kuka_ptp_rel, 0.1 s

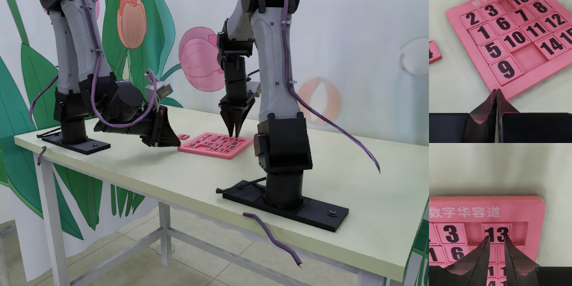R joints 46 113 81 -47 9 36, 266 -40 32, 24 3 -97, 16 -99 1, 14. L joints -97 94 19 27 -71 -44, 121 46 27, 91 -34 -24, -35 -94 -2, 0. Camera -529 -539 295, 78 55 -30, 58 -81 0

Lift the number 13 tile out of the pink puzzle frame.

R: PTP_REL {A1 -0.05, A2 0.34, A3 -0.96, A4 0.58, A5 -0.07, A6 -0.01}
R: GRIP(43.4)
L: PTP_REL {A1 0.05, A2 -0.03, A3 -0.24, A4 0.49, A5 0.07, A6 0.29}
